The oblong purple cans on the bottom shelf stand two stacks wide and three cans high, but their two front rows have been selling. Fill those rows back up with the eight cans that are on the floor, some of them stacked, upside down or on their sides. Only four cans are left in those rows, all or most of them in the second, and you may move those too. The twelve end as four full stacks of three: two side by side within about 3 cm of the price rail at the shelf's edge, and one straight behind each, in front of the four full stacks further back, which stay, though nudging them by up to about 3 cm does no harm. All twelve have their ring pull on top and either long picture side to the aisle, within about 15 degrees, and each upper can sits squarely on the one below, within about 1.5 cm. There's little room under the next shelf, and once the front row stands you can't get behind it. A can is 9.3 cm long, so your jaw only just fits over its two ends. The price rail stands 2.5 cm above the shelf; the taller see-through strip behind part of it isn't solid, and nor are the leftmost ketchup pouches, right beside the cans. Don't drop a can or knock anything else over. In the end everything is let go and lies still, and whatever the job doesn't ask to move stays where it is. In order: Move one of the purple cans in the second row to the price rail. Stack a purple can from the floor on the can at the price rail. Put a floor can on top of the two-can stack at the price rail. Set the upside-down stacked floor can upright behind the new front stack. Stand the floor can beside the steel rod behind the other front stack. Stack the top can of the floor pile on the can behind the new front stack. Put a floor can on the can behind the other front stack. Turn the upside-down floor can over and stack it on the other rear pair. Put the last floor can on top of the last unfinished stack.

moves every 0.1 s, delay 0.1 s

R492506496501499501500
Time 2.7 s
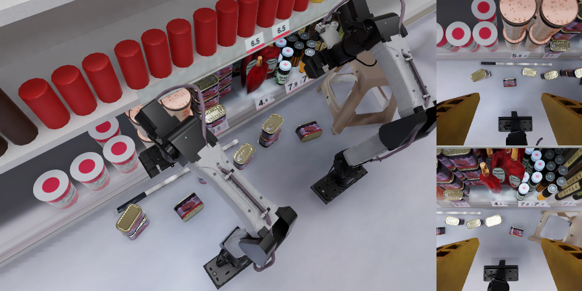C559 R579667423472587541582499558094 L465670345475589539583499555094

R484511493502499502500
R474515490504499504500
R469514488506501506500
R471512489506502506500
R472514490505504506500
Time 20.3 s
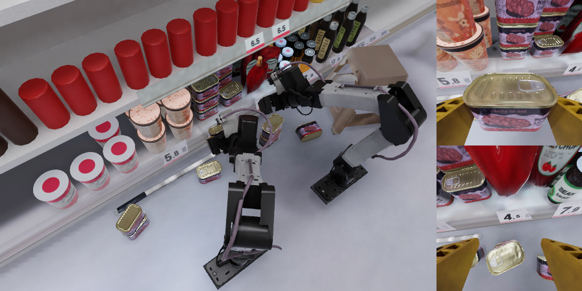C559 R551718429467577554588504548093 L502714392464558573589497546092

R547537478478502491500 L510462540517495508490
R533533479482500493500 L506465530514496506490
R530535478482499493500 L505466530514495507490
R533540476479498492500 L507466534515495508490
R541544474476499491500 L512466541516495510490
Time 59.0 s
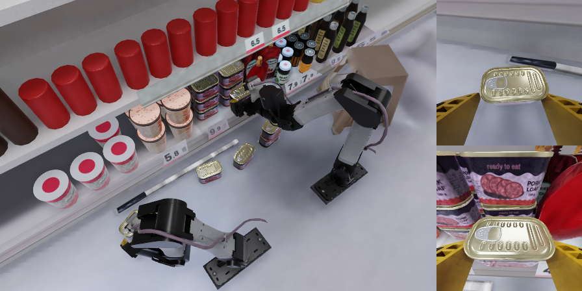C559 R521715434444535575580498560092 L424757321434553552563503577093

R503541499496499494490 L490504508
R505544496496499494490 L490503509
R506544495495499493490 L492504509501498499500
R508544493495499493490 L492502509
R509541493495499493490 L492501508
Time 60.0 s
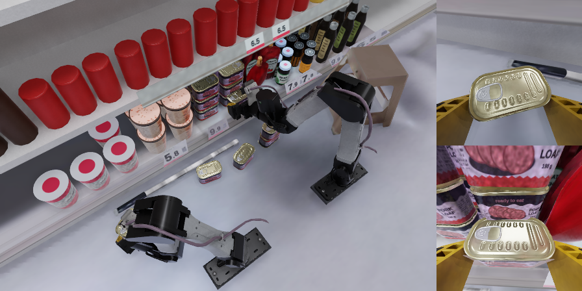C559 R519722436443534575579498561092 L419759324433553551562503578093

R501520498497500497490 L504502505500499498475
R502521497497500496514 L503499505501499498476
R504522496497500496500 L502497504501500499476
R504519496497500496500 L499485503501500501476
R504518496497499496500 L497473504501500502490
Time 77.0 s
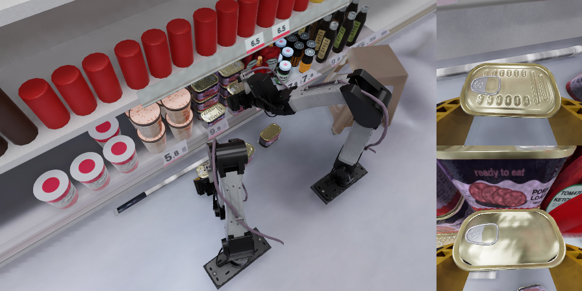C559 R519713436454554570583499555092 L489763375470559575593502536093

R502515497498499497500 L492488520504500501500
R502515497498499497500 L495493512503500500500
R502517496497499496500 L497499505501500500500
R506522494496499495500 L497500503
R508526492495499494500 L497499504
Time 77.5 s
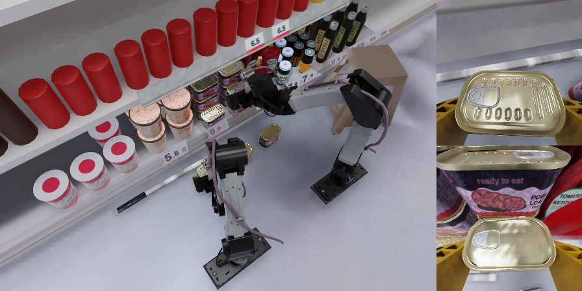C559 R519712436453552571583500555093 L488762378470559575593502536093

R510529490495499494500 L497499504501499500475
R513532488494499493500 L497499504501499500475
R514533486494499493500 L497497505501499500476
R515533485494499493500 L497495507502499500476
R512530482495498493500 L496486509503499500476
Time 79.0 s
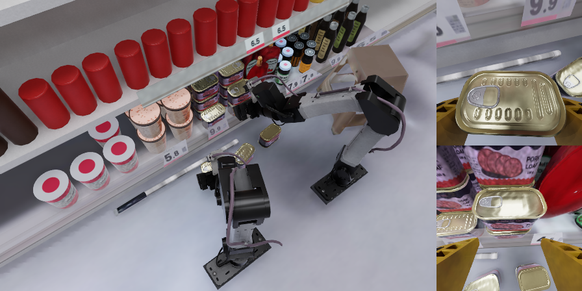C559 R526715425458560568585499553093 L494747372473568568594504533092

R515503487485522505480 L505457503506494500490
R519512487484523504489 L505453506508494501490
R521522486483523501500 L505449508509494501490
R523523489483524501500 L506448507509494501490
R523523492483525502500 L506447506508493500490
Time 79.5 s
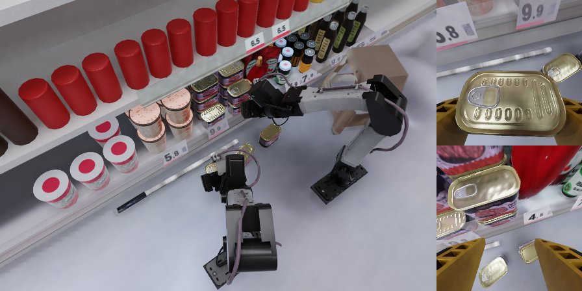C559 R533715421474573564595509529074 L498739365472573563594506534092

R524527492482525501500 L507444506509493500490
R524530490481524501500 L508441507510492500490
R523532490480523501500 L509436510510492500490
R520532489480522501500 L509434513511491500490
R514528489484517500500 L504444515512492500490
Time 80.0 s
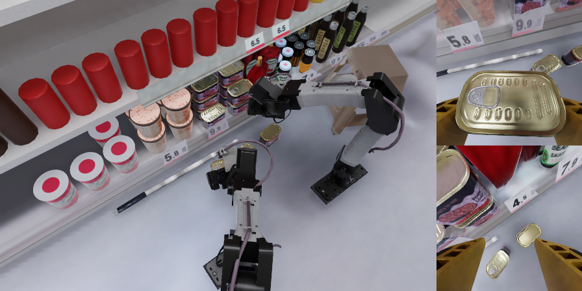C559 R540718420488583555599515498074 L503725362471575559593507536092

R515530488483516500500 L503448523511491501490
R517532488482517499500 L503450528508491501490
R516530489484514498500 L503458527507493501490
R515530489484514498500 L498462533509492501490
R515530488483514498500 L493467537509491502490
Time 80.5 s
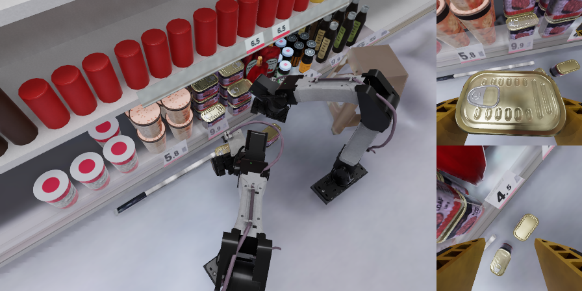C559 R544723419495590544596517477074 L506712369469573560591506540092

R516529489484514497500 L492470537508491502490
R516531488482515497500 L492471542510492502490
R516532487481516498500 L490473545511491502490
R515530488483514498500 L490476540510492503490
R516531486482514498500 L489479540510492503490
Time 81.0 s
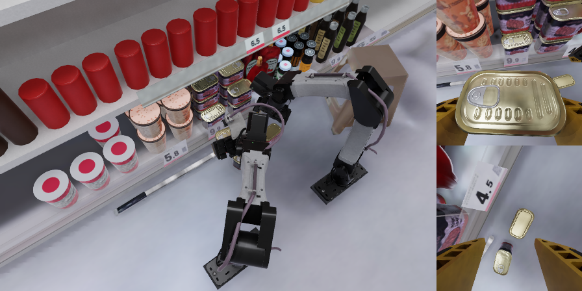C559 R548728420499595532589515458074 L507709382466571561590505544092

R516532486481515498500 L488480544511491503490
R515530486482514498500 L488480541511492503490
R514531485482514498500 L487483540511492504490
R513530484482514498500 L486483538512492504490
R513530485482514498500 L486483538512492504490
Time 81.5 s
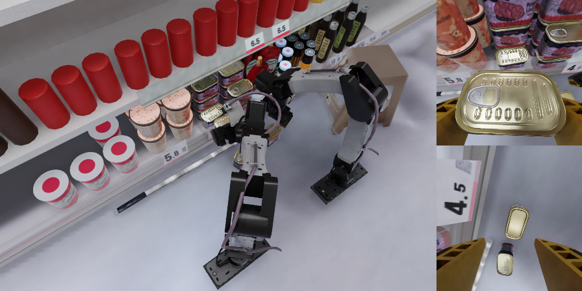C559 R551734421500598519580511442074 L505710397462567564587503548092

R511525484485510497500 L488483526509493503490
R510525483485509497500 L487484522508494504490
R509526483486509497500 L487484521508494504490
R510528484485509497500 L487485522508494504490
R511527483486508497500 L487486519507494504490
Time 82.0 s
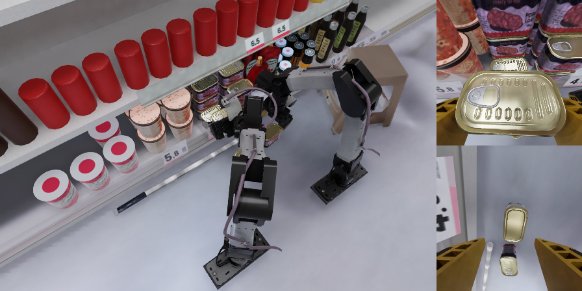C559 R552739421499600509573507432074 L503713405459563566586502551092

R509522483487507497500 L488484516507495503490
R507519485490505497500 L489483514506496503490
R505519487492503498500 L489484513505496503490
R504519488493502498500 L490486513505496503490
R504520489494502498500 L490487513505497503490
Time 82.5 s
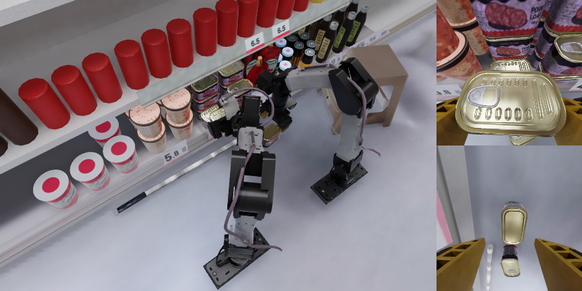C559 R552741422498600505569505428074 L501715407458563565585503553092

R506521487493502497500 L491486513505497503490
R508520485492502496500 L492484511505497502490
R510520483491502496500 L494483511505497502490
R510519483492501496500 L494481511505497502490
R510519483492501495500 L495481511506497502490
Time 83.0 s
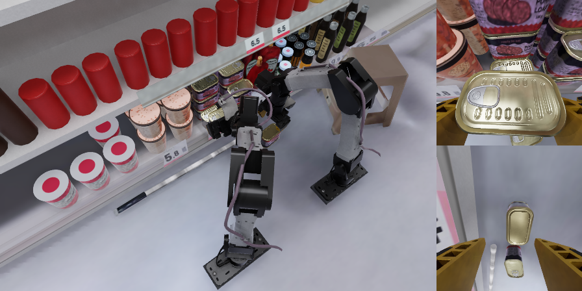C559 R551742423496600507569508428074 L500717407457563564585504553092

R511519482491501495500 L494481510506497502490
R511517483492501495500 L494482510505497502490
R509512485494501496500 L494484508505497502490
R506506491496501498500 L495488505503498502490
R503503495 L497496501
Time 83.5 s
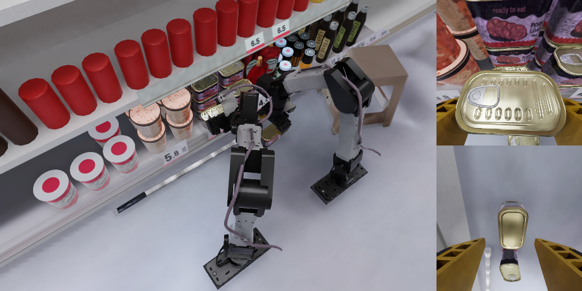C559 R553746420499600502568502427074 L500713410455560566584502554092

R502501497 L498498500
R501501498
hold
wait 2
R500506501 L497507505498500499490
R499512501 L494514509496500499490
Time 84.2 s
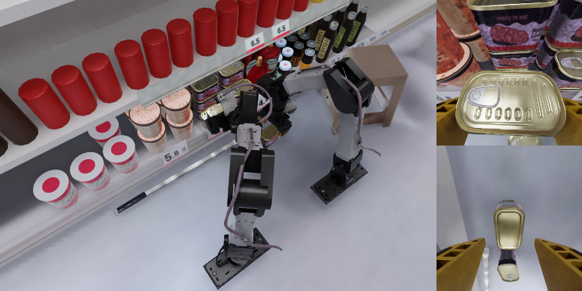C559 R553746419499600500568501426074 L499712410454559566583503555092

R499519500 L491515514495500498490
R498522502 L491515515495500498490
R498520502 L493509517498501498490
R498518502 L495507517500502498490
R498513503 L497507514500503498490
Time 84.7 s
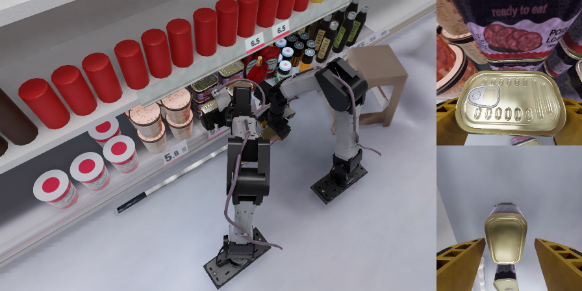C559 R554754418500600499568499426074 L494716416452561562581505558092

R498509503 L498508511500503498490
R498505503502501501488 L500508509500503498490
R497502503502501501488 L501510507499503498490
R497501503502500501477 L502504505500503498490
R497501503502500501482 L503499503501503498490
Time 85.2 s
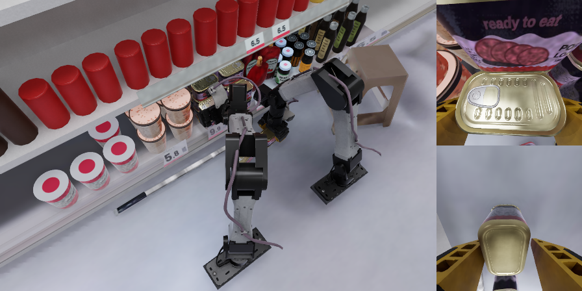C559 R554758418500600499567499426058 L491716420452560563581504558092

R495496507503500502484 L504499502501503498490
R492492511505500504487 L504500501501502498490
R488479514506500505487 L504501501501502497490
R485466517508500507487 L504501501501502497490
R485462509511497509490 L504503500500502498514
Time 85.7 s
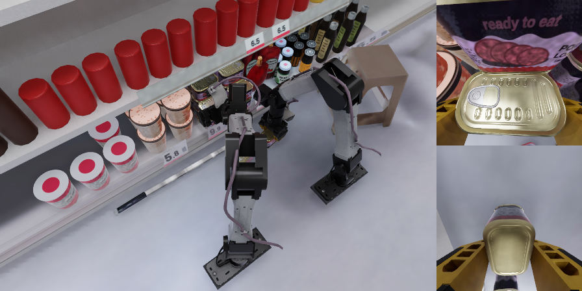C559 R554757418500600499567499426051 L491716420452560564582504558092

R485459502515494512490 L504506499500502498500
R486460496519492514490 L504506499500502497500
R487465492520491515490 L504507498499502497500
R487466493521491514490 L504513493496502497500
R487465495521492514490 L505517490495502497500
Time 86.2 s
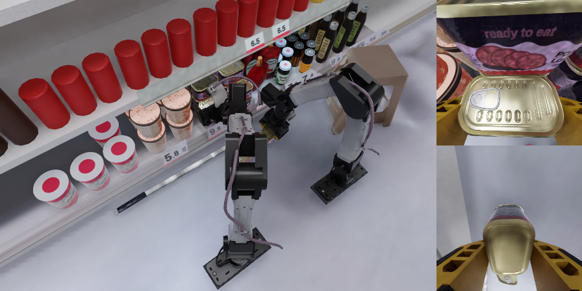C559 R551748415486598514570520431051 L491715421452559565582503558093

R486464496522492514490 L505520487495502497500
R485464496523492514490 L506524485494502497500
R485463495523492514490 L511524484494504497500
R485462496523493514490 L516524483494505497500
R485461497523493514490 L517522482494504498500
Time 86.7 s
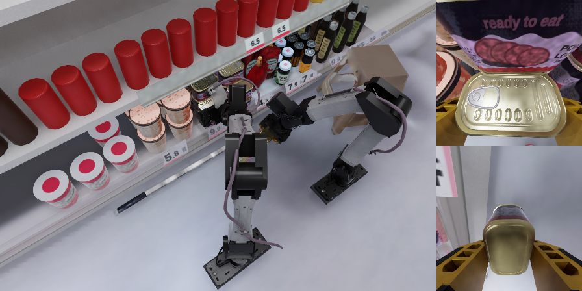C559 R547740409466588533570547446051 L491717420452560564582504558093

R484460497523493515490 L515519482494504498500
R484459497523494515490 L515518481495503498500
R484459496523494514490 L516518480495503498500
R483458497523494514490 L519517475495503498500
R483456497523495515490 L522515471495503498500
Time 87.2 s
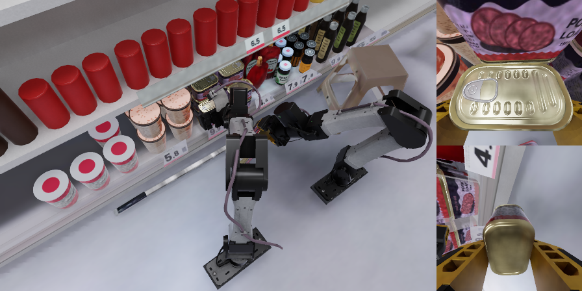C559 R541731404447570548563570467051 L492719418452560564582505557093

R483454497523495515490 L524507464495502494500
R483454497523496515490 L523499459495501491500
R484458498521497512490 L513484464498499488500
R487464499519498510490 L505474474501498485500
R489467500517498509490 L501471480502498482500
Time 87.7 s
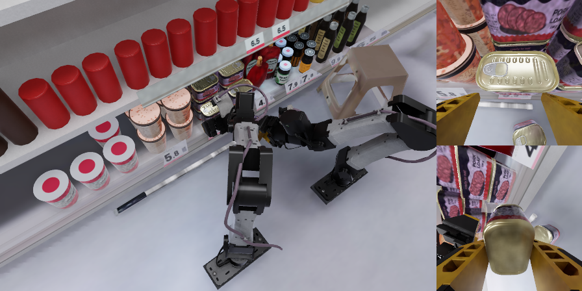C559 R534721401432548556552585490051 L496714407454565561582504557093

R492472502514499507490 L500476488503499484500
R490471500514499507490 L499471489504499482500
R487468499515498508490 L500470485501500480500
R485465498516497510490 L499467483501500478500
R480454497518497513490 L498464486500499474500
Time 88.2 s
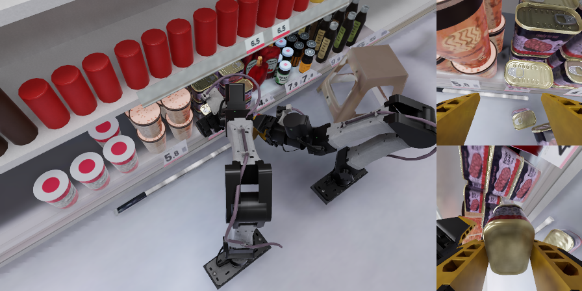C559 R529713399425533558543590505051 L492702401462573557578492562093

R474444496520497515490 L499467486498499471500
R471441494522496515490 L501466487497500468500
R469438493523496516490 L504465489497501467500
R465434492523496516490 L512468492496502466500
R464432489523496516490 L518471493495502466500
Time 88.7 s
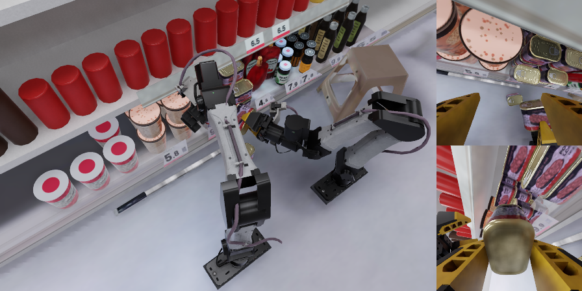C559 R520700396418507556527592528051 L484683392482584551568474568093

R470441490520497513490 L529484497496503469500
R477451492516498511490 L533494502497503474500
R483459494513499509490 L535503502496503478500
R486461494511499509490 L531507501496502481500
R487461494509499509490 L528507500496502483500
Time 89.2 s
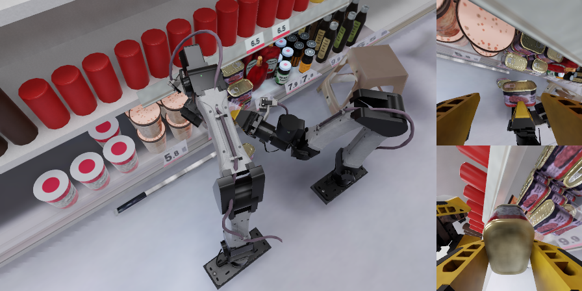C559 R510691393415491552518588545051 L489674390504588547560460569093

R489461494508499509490 L525507499496502485500
R490466495507499508490 L522506500498502489500
R491471496507499508490 L520507500500501491500
R491474497507500507490 L520506499501501493500
R491475497506500506490 L521507496500501493500
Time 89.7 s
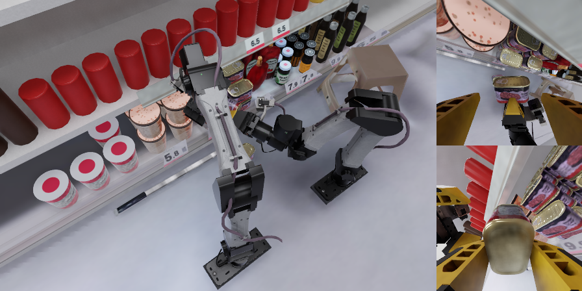C559 R508690392415488551518585549051 L492674391510587548557455569093

R493472497505500507490 L520506492499501493500
R494468497505499508490 L518505492499501494500
R495468497504499509490 L517507493498502494500
R495468498504500509490 L516508494497502494500
R495468498504500509490 L516509494497502494500
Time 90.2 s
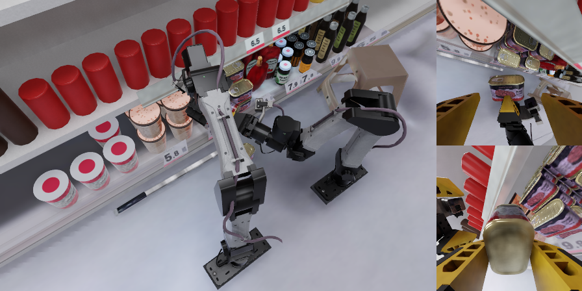C559 R507691392414489551519584551051 L494673391510586550556454568093

R495468498504500509490 L513506495498502494500
R496473498503499507490 L509503496499501496500
R499484498502500504490 L505500498
R501490499501500503490 L503500498
R501492499
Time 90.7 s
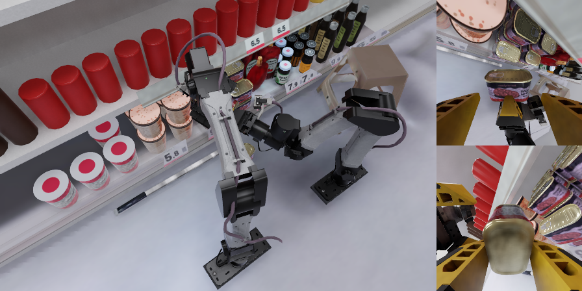C559 R505686392415483550515583553051 L497675390514586549555452569093

R501492500
R501494500
R502495500
R501497500
hold
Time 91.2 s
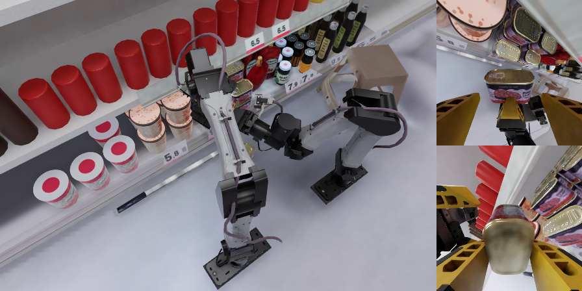C559 R505684392415481550513583554051 L497675390515586549555452569093

hold
hold
L501504502
L503508505501500500500
L504512507
L504513507
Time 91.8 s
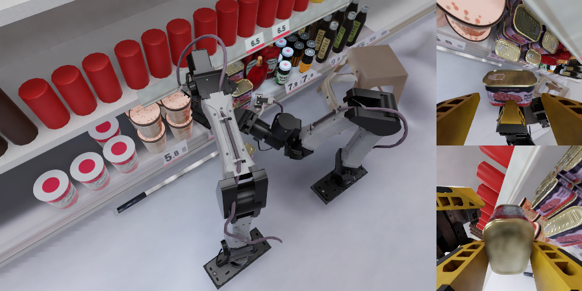C559 R506683392415481550513583554051 L498677391515586549555452568093

L504512505
L505511504
L505510503
L504508502
L502506502
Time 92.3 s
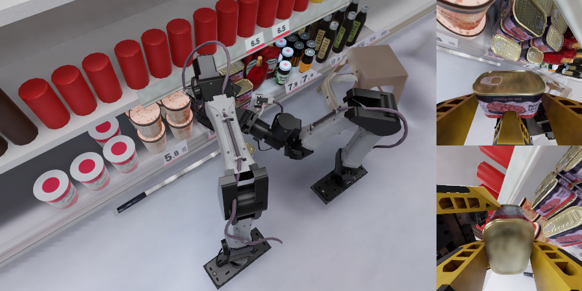C559 R506683392416481550513583554051 L501683393516586549555451568093

L502507502
L501507502
L501506502
L500503502
L498501502
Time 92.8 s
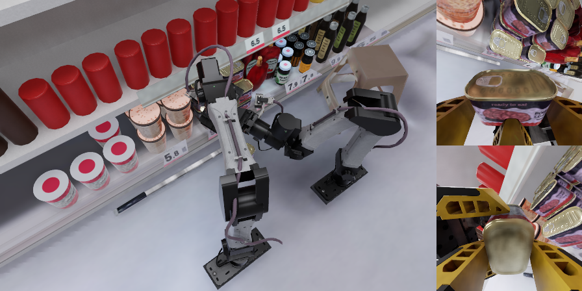C559 R506683392416481550513583554051 L503686393517586548555451568093

L497500501
L497500501
L497500501500499502475
L497500501500499502475
L497500501500499502477
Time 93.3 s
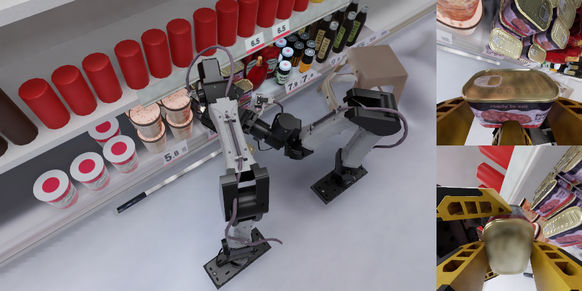C559 R506683392416481550513583554051 L504686393517586548555451568092

L497500501500499502477
L497500501500499501477
L497500501
L497500501
L497500501
L498500501
L498500501
L498500501
L498500501
L498500501
L498500501
L498500501
L498500501
L498500501
R500505500500500498514 L498499502
R500509500500500497514 L498497502501499501490
R502513499500500496520 L496496504
R504520499500500494510 L499493505502500498490
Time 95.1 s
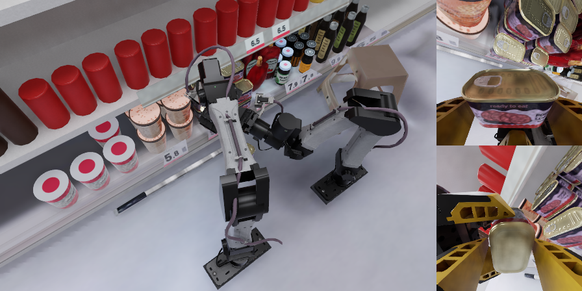C559 R506683392416480550512584554066 L501687393512587548555454570092

R513525495499500493505 L500491508503502496490
R521531490499500491500 L499490509503502495490
R530536486501502487500 L497490509503503495490
R534534486504504485500 L497491507503503495490
R530537491508508480500 L496491504503505495490
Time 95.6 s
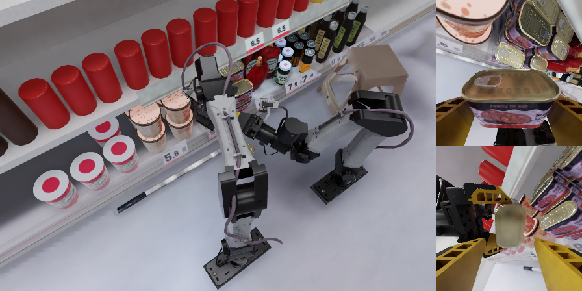C559 R511685387414482548512583554072 L498686396508587549553454571092

R524543498512511475500 L495490501503506496490
R517552503514513471465 L495489492504507497490
R515557507515513469465 L497488484504509497490
R508553510516514469483 L497486479504509497490
R503552512516515468500 L498483475504509496490
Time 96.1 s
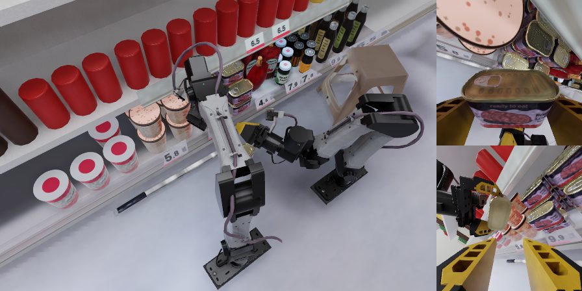C559 R515693384415492553533571562039 L490685394505587549553456572092

R500549515517514468500 L499481475505509495490
R498542517517514471500 L500482475505509495490
R498541524516514470500 L501483477505509494490
R499542529515515469500 L503483478505509493490
R498538531515514470500 L506486480504508492490
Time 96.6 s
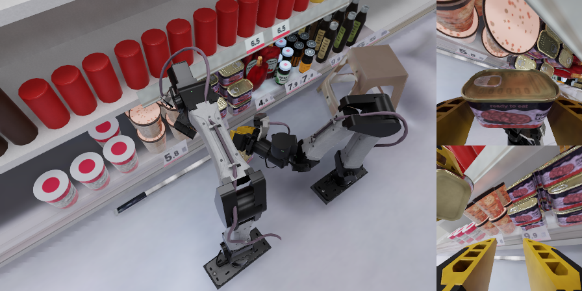C559 R511706387423508563560545567039 L483682385504588548554458573092

R497536533515514470500 L508487483504508492490
R501531524511511476500 L512486490506508493490
R501527523510510477500 L514485494507508493490
R501524523510509478500 L515485494507507493490
R500524524510509478500 L515486493506507492490
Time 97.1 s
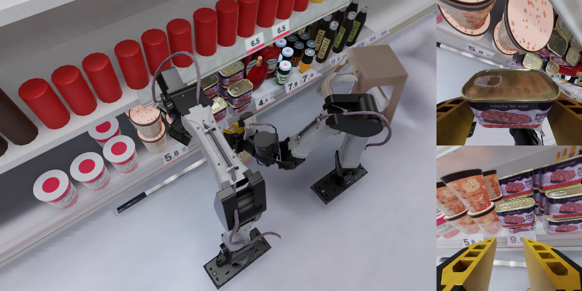C559 R506711395433516572574520564039 L480682379506589545553459574092

R503520519508508481500 L515486495506506492490
R504516515506507485500 L516486498507507493490
R505513512505506488500 L516486500507507494490
R505514512504506489500 L516486499507507494490
R506516511504505488500 L515486499507506494490
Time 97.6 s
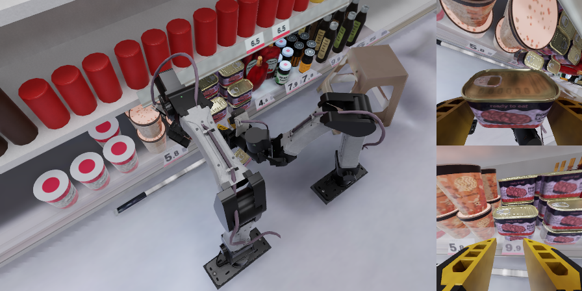C559 R502710399437516576578508562039 L480682378508589544553459574092

R505516511504505489500 L514486500507506494490
R505516511503505489500 L512490501506505494490
R506518510502505489500 L510494502504504495490
R508520509502505490500 L506497503502502496490
R510521509501505490500 L504498502
